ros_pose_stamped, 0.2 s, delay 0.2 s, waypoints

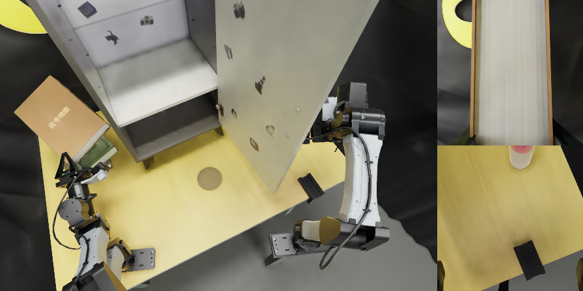R 272 -356 303, 45 0 -89, -3 -100 -2, 98. L 282 418 274, 92 26 30, 33 -8 -94, 40. Camera -122 -19 971, 50 -3 -87, -10 -100 -2
right_pose: {position: {x: 0.2718, y: -0.3559, z: 0.3026}, orientation: {x: -0.972, y: 0.015, z: -0.233, w: 0.006}}
right_gripper: {position: 0.0979}
left_pose: {position: {x: 0.2819, y: 0.4184, z: 0.2745}, orientation: {x: -0.500, y: 0.319, z: -0.538, w: 0.598}}
left_gripper: {position: 0.0403}

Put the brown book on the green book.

right_pose: {position: {x: 0.2718, y: -0.3558, z: 0.3027}, orientation: {x: -0.972, y: 0.015, z: -0.233, w: 0.006}}
right_gripper: {position: 0.0982}
left_pose: {position: {x: 0.3036, y: 0.4483, z: 0.2656}, orientation: {x: -0.504, y: 0.356, z: -0.485, w: 0.619}}
left_gripper: {position: 0.0297}
